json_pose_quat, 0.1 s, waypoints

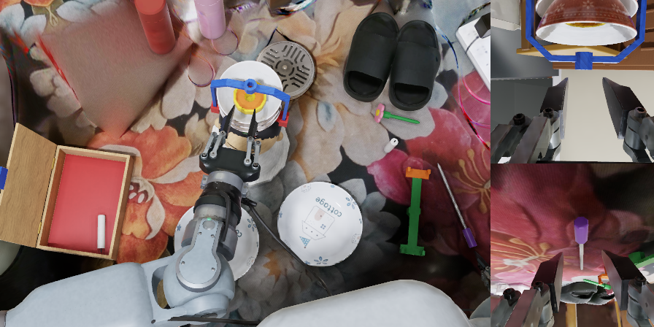R 105 -449 60, 68 6 -73, -9 100 0, 37. L 407 -3 444, 84 -41 -35, 43 90 -3, 31. Camera 118 64 1436, 21 -5 -98, -24 -97 0
{"right": {"position": [0.105, -0.449, 0.060], "rotation": [0.370, -0.041, 0.928, 0.014], "gripper": 0.037}, "left": {"position": [0.407, -0.003, 0.444], "rotation": [0.551, 0.172, 0.805, -0.139], "gripper": 0.031}}

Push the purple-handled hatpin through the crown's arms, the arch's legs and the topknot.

{"right": {"position": [0.104, -0.450, 0.059], "rotation": [0.368, -0.043, 0.929, 0.014], "gripper": 0.036}, "left": {"position": [0.408, -0.003, 0.445], "rotation": [0.550, 0.172, 0.805, -0.138], "gripper": 0.033}}
